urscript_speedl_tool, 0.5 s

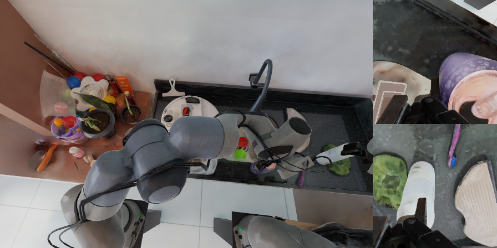R 652 661 179, 7 98 16, -90 0 43, 75. L 383 824 182, 8 99 -15, -91 1 -42, 67. Camera 949, 0 90 44, 100 0 0

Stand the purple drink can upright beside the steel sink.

speedl(in_tool([0.000, 0.000, 0.000, 0.00, 0.00, 0.00]), a=5) # right
rq_move(37) # right
speedl(in_tool([0.000, 0.000, -0.001, 0.00, 0.00, 0.00]), a=5) # left
rq_move(56) # left
